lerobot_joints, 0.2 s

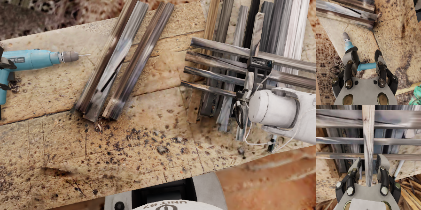R joints 19 -28 -49 -118 54 52 -6, 360 -306 71, 33 -11 -94, -31 -95 0, 44. L joints -16 -52 64 -35 92 -46 88, 465 390 214, -16 -55 -82, -96 28 0, 45. Camera 230 3 930, 15 -2 -99, -12 -99 0
{"right_j1.pos": 18.7, "right_j2.pos": -27.8, "right_j3.pos": -49.4, "right_j4.pos": -117.9, "right_j5.pos": 54.1, "right_j6.pos": 52.2, "right_j7.pos": -5.5, "right_grip.pos": 37, "left_j1.pos": -16.3, "left_j2.pos": -52.2, "left_j3.pos": 64.3, "left_j4.pos": -35.4, "left_j5.pos": 92.3, "left_j6.pos": -46.4, "left_j7.pos": 87.6, "left_grip.pos": 38}

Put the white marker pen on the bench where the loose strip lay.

{"right_j1.pos": 19.8, "right_j2.pos": -27.3, "right_j3.pos": -49.4, "right_j4.pos": -118.7, "right_j5.pos": 53.9, "right_j6.pos": 53.2, "right_j7.pos": -4.4, "right_grip.pos": 37, "left_j1.pos": -16.2, "left_j2.pos": -52.2, "left_j3.pos": 64.4, "left_j4.pos": -35.3, "left_j5.pos": 92.3, "left_j6.pos": -46.5, "left_j7.pos": 87.7, "left_grip.pos": 39}
